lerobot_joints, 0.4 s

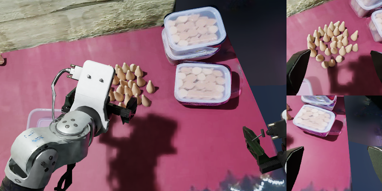R joints -27 -7 -21 -33 -49 69 79, 306 -206 144, 77 23 -60, 29 -96 1, 82. L joints -46 25 -13 -7 -57 68 29, 369 66 105, 69 -27 -67, -32 -95 6, 82. Camera 115 3 746, 37 1 -93, 2 -100 0
{"right_j1.pos": -26.9, "right_j2.pos": -7.0, "right_j3.pos": -21.2, "right_j4.pos": -33.4, "right_j5.pos": -48.7, "right_j6.pos": 68.7, "right_j7.pos": 78.5, "right_grip.pos": 100, "left_j1.pos": -45.7, "left_j2.pos": 24.5, "left_j3.pos": -12.6, "left_j4.pos": -6.5, "left_j5.pos": -56.7, "left_j6.pos": 67.8, "left_j7.pos": 29.0, "left_grip.pos": 100}

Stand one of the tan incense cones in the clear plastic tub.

{"right_j1.pos": -26.9, "right_j2.pos": -7.0, "right_j3.pos": -21.2, "right_j4.pos": -33.4, "right_j5.pos": -48.7, "right_j6.pos": 68.7, "right_j7.pos": 78.5, "right_grip.pos": 100, "left_j1.pos": -50.8, "left_j2.pos": 25.7, "left_j3.pos": -18.0, "left_j4.pos": -0.4, "left_j5.pos": -75.7, "left_j6.pos": 66.7, "left_j7.pos": 49.1, "left_grip.pos": 100}
